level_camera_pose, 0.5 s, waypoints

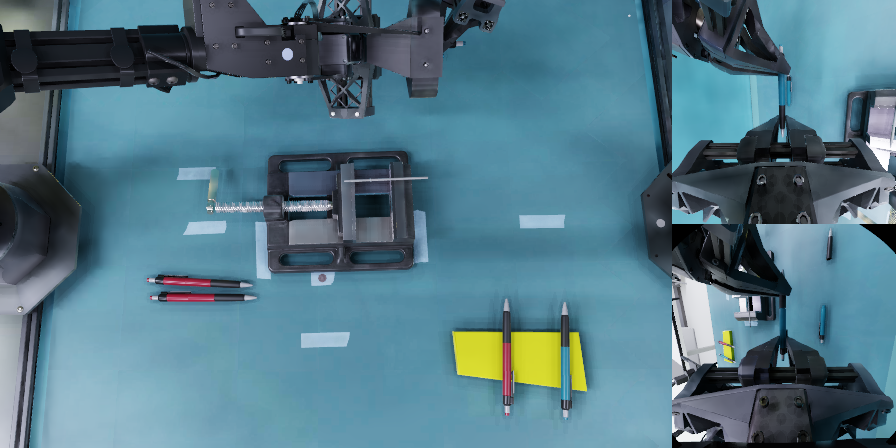R 101 657 374, -34 81 -48, -1 51 86, 8. L 20 660 368, 36 81 47, 0 50 -87, 8. Camera 782, -4 98 22, 100 4 0
R525664343466581452499551586008 L505665342536581547500550413008

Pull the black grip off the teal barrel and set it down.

R526664344467581452500550586000 L501665342534581547501550413000
